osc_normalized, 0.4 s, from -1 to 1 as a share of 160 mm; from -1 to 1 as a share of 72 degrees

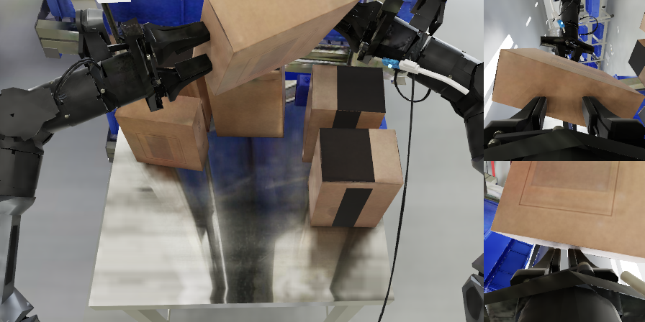R 429 -105 476, 51 85 16, -36 4 93, 9. L 349 61 487, 45 -89 0, 13 7 -99, 46. Camera -33 -7 881, 50 4 -87, 1 -100 -3

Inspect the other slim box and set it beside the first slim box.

[0.000, 0.000, 0.000, 0.000, 0.000, 0.000, 0.74, -0.001, 0.002, 0.002, 0.242, -0.497, 0.002, -0.18]
